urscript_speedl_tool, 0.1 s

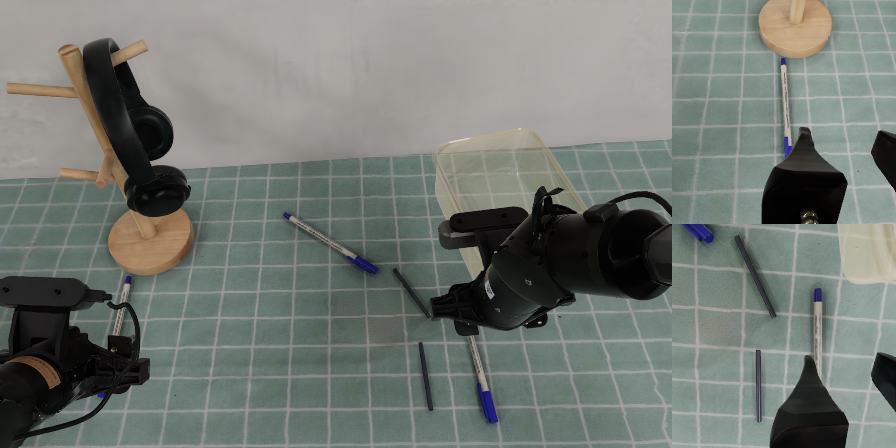R 150 579 294, -1 97 23, 99 -1 10, 45. L -264 544 250, 3 77 64, 100 2 -7, 50. Camera 641, -3 80 60, 100 4 0

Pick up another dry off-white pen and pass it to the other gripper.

speedl(in_tool([0.003, -0.005, 0.003, 0.00, 0.00, 0.00]), a=5) # right
rq_move(141) # right
speedl(in_tool([0.000, 0.000, 0.000, 0.00, 0.00, 0.00]), a=5) # left
rq_move(128) # left
